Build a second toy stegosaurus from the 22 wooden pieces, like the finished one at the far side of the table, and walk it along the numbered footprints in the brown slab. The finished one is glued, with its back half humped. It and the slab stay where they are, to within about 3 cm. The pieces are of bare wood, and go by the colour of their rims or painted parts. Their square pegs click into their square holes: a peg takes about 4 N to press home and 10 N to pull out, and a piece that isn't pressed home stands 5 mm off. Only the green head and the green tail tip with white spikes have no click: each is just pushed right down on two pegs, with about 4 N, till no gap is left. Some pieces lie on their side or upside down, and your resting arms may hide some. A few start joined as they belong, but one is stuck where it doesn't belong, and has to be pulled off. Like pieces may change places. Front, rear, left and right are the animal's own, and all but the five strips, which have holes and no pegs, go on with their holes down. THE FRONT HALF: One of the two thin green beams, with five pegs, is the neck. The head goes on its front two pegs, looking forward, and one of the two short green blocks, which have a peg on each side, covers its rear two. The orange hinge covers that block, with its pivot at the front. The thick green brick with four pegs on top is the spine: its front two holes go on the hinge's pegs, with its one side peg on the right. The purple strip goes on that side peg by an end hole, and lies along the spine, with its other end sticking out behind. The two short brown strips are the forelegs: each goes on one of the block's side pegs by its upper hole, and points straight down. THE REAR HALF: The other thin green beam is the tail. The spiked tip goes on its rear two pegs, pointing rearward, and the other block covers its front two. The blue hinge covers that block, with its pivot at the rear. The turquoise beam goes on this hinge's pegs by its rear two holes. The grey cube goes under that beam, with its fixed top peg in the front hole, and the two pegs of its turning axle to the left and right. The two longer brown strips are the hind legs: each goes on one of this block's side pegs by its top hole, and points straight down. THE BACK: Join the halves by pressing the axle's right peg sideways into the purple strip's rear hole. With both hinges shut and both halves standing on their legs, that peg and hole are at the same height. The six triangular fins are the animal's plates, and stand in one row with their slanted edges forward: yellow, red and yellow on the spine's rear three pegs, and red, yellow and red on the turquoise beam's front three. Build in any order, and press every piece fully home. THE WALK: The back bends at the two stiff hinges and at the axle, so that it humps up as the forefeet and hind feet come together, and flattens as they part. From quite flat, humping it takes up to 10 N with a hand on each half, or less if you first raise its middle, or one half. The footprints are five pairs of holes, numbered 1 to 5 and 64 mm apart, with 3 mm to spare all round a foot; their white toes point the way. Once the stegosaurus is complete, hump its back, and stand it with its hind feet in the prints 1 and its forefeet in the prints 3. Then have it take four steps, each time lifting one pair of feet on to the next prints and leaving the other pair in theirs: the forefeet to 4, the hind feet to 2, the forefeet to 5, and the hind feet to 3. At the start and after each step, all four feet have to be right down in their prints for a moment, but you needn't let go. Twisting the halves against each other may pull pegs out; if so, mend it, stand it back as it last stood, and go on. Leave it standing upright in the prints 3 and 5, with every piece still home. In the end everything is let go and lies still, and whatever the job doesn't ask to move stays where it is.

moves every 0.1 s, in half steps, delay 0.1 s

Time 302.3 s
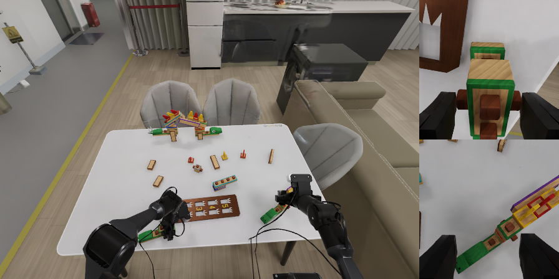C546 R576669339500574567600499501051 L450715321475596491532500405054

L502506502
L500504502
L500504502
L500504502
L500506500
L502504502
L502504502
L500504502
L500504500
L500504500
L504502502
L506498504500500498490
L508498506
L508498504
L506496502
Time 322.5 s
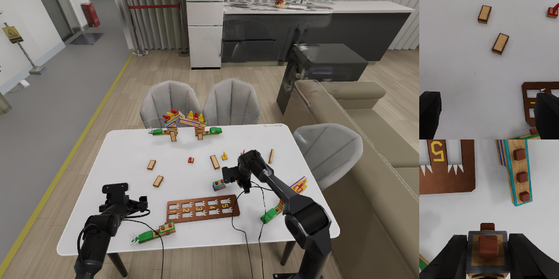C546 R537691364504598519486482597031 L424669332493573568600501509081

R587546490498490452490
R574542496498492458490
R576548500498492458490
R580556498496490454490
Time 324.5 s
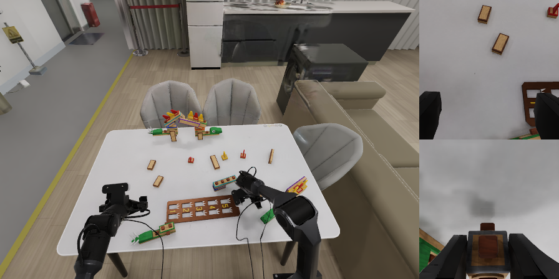C546 R557716359541590513476497597031 L424669332493573568600501509081

R524534503495490482490
R526528501495490482490
R528524501495492482490
R528522503495492482490
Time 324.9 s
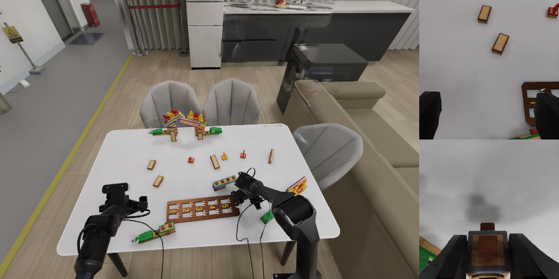C546 R557718358541590514475497597031 L424669332493573568600501509081

R528520503495492482490
R528520503495492482490
R524516503497492484490
R518508501499494490490
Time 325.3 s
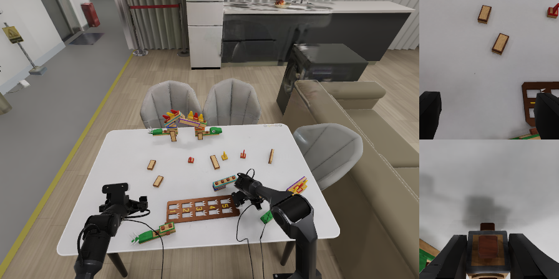C546 R559720359545588513473500596031 L424669332493573568600501509081

R510502501498496494490
R504500500
hold
hold
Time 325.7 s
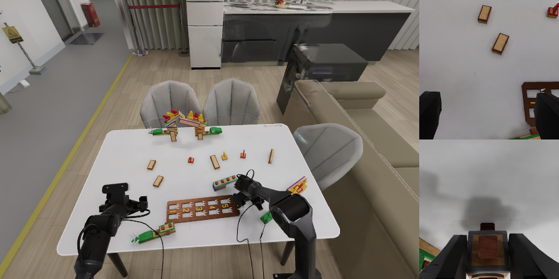C546 R560720359547587514471501596031 L424669332493573568600501509081

R500500500500500500531
R500500500500500500531
R496494498500500500525 L511490513499496490500
R492488498500500500506 L523482523497494480500
R488478495 L538482536496488468481
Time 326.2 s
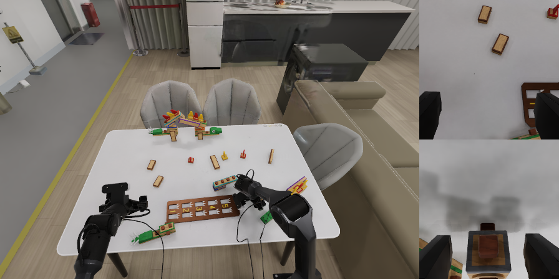C546 R560720359547587514471501596060 L425668333494574567599498511081

R484470495 L550490545494486460481
R478460497 L556498547492482456490
R476454497 L558500547490482453500
R476452495 L560502547488482453500
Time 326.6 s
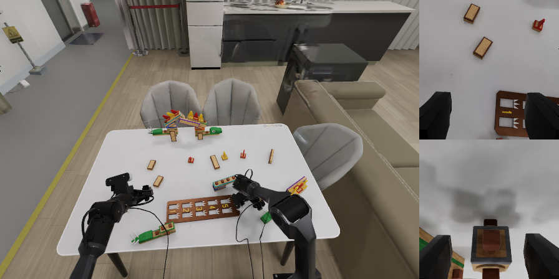C546 R558717358549586513470503595060 L433668340504576565595477522062

R476454495 L560502545488482453500
R482448495507508510500 L562504543486482455500
R488442493513514517500 L564504541486480455500
R498438494519524523500 L566506539486480455500
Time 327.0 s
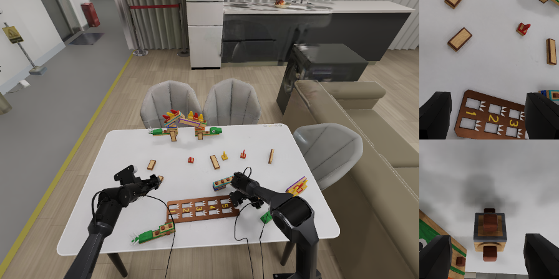C546 R555711357547587514472500596060 L441669348515578560584457535062

R508440492523534527500 L568506537484480457500
R516448491523540527500 L568504539484480457500
R518454491521540527500 L570500540484480457500
R516456493521540529500 L570502536484478457500
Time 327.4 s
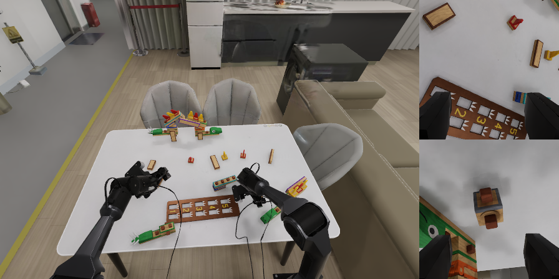C546 R557702356539591516490486599060 L451673355525580554568445550062

R514456495523540529500 L572502534484478457500
R512458497523540529500 L572502532482478457500
R510458499524538531500 L572500532482478459500
R510458499524538531500 L575500530480478459500
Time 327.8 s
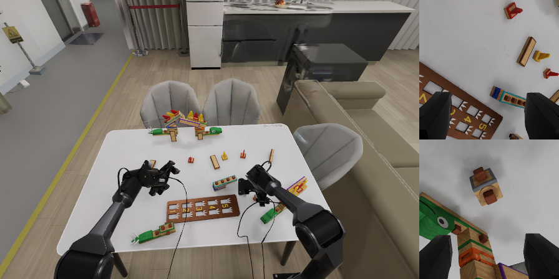C546 R561695354532593518513477597060 L461678361534580549548441565062

R508456500526538531500 L577500528480478459500
R508456500526538533500 L577500524478478459500
R506456500526538533500 L577498522478478459500
R506456502528538533500 L579498518476476461500
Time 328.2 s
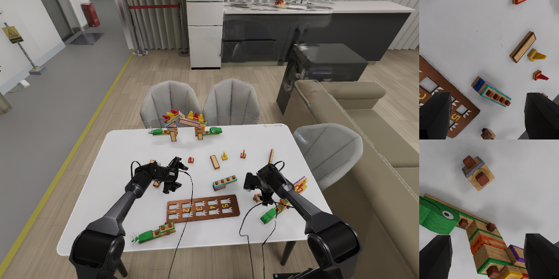C546 R565688351524595522535471589060 L472683367542580543527444578062

R506456502528538533500 L579498516476476461500
R504454504528538533500 L579498514474478461500
R504454504528538535500 L579496512474478461500
R502454506530536536500 L582496510474478463500
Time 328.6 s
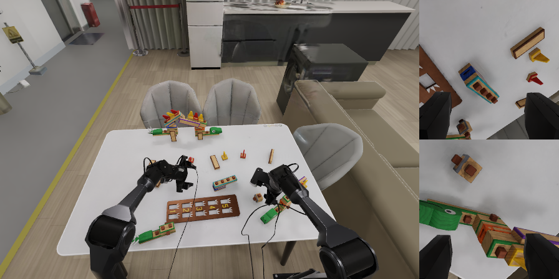C546 R568682348517595528556467576060 L482689371549579538506454588062

R502456506530536536500 L584494506472478463500
R500456508532536536500 L584494504470478462500
R500456508532536536500 L582494500470478462500
R500454508532536536500 L582494498470478464500
